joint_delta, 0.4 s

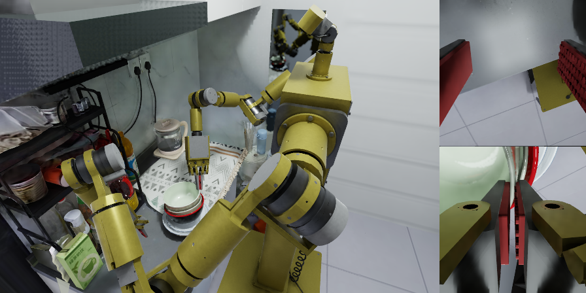R joints -45 111 -150 72 56 -85 -65, 351 120 157, -26 51 -82, -70 -69 -21, 3. L joints -123 -58 112 -112 -62 119 -29, 414 431 169, -4 -22 -98, -25 -94 22, 59. Camera 9 740 830, 31 -76 -56, -93 -38 0

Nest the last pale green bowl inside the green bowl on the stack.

R500528497446501511491497 L500500500500500500500501
